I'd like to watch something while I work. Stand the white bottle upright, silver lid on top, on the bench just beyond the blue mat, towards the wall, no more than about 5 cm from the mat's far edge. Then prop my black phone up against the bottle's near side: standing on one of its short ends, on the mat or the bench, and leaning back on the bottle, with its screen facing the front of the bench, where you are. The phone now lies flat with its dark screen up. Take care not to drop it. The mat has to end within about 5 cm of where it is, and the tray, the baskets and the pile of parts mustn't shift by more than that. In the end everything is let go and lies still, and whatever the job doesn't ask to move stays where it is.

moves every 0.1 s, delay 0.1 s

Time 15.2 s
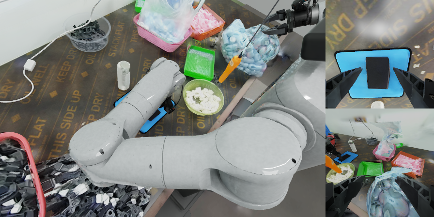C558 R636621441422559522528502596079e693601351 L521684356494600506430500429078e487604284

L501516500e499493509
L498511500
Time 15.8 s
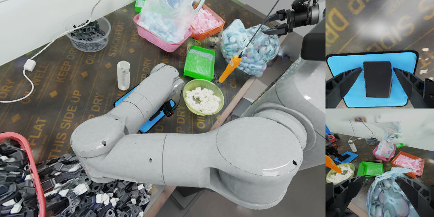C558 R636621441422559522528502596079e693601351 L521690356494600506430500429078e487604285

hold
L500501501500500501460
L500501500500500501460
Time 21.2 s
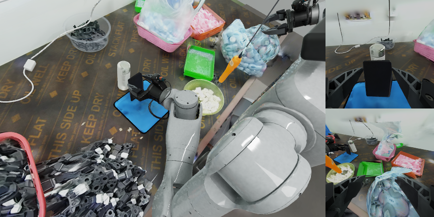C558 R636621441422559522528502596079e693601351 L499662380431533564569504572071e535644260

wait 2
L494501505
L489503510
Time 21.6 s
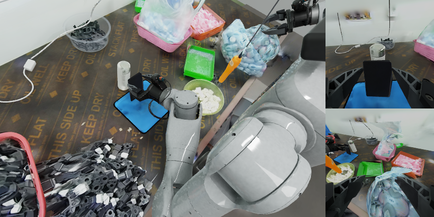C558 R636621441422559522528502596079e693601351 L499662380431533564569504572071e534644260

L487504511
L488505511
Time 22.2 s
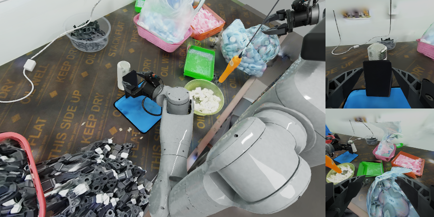C558 R636621441422559522528502596079e693601351 L493665385430533564569505572071e533644264

hold
hold
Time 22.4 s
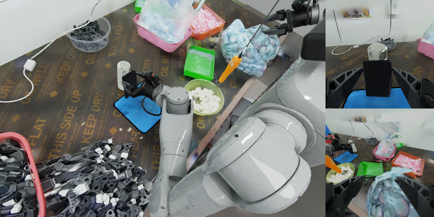C558 R636621441422559522528502596079e693601351 L493665385430533564569505572071e532644265

hold
L501500501501500500514
L501500500501500500508
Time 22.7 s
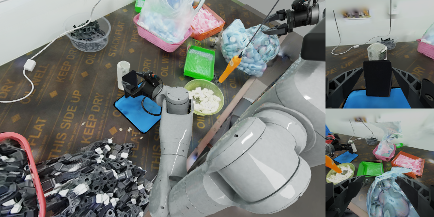C558 R636621441422559522528502596079e693601351 L493665385430533564569504573071e532644265

L501500500500500500507
hold
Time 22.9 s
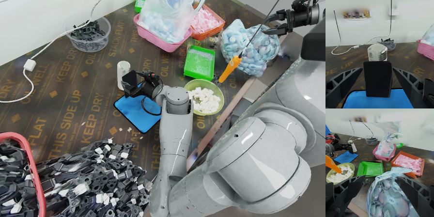C558 R636621441422559522528502596079e693601351 L492665386430532564569504573078e532644265

hold
hold
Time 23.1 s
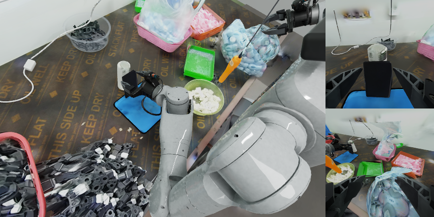C558 R636621441422559522528502596079e693601351 L493665386430532564569504573078e533644265

hold
L507498494
L513495489
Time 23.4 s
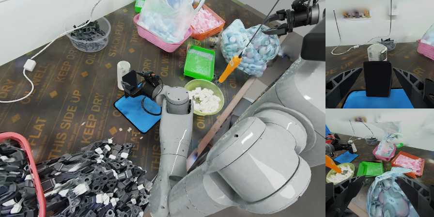C558 R636621441422559522528502596079e693601351 L493665385430532564568504573078e533644264

L524486479
L531479471
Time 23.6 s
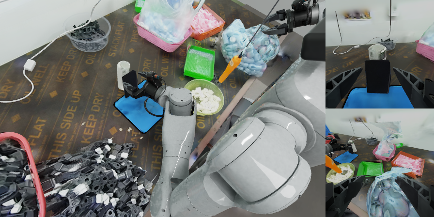C558 R636621441422559522528502596079e693601351 L496663382430532564568504573078e534644262

L528480476
L521484482e514499484
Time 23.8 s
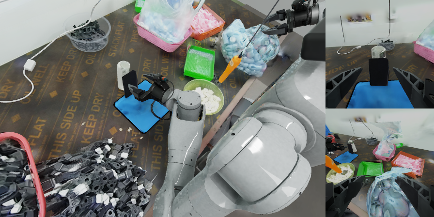C558 R636621441422559522528502596079e693601351 L502658377430532564568504573078e536644258

L511492491e511500491
L504499497
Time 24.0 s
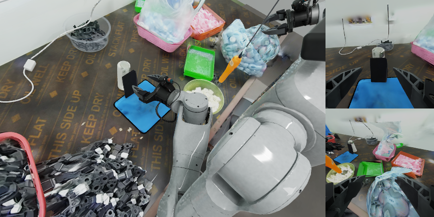C558 R636621441422559522528502596079e693601351 L505655374430532564569504573078e538644255

hold
hold
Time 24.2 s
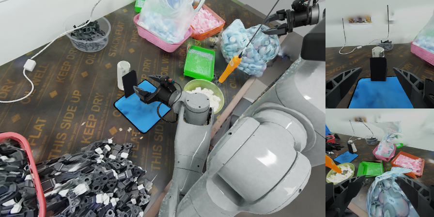C558 R636621441422559522528502596079e693601351 L506655374430532564569504573078e539644254

hold
hold
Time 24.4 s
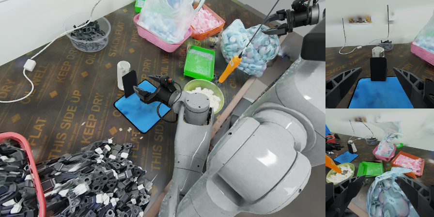C558 R636621441422559522528502596079e693601351 L506655374430532564569504573078e539644254

hold
hold
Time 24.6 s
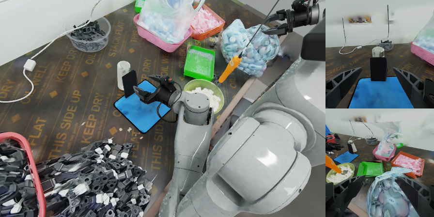C558 R636621441422559522528502596079e693601351 L506655374430532564569504573078e539644254

hold
hold
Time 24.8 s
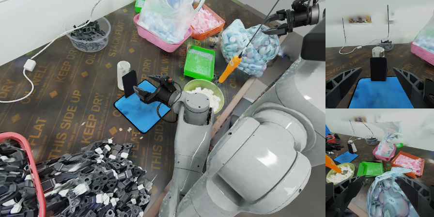C558 R636621441422559522528502596079e693601351 L506655374430532564569504573078e539644254

hold
hold
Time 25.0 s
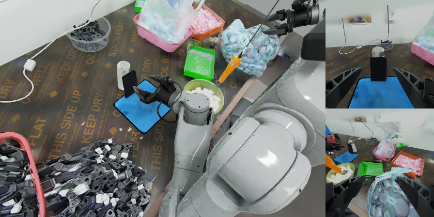C558 R636621441422559522528502596079e693601351 L506655374430532564569504573078e539644254

hold
hold
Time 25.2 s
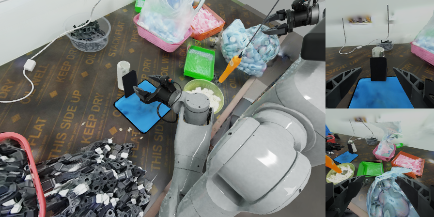C558 R636621441422559522528502596079e693601351 L506655374430532564569504573078e539644254

done
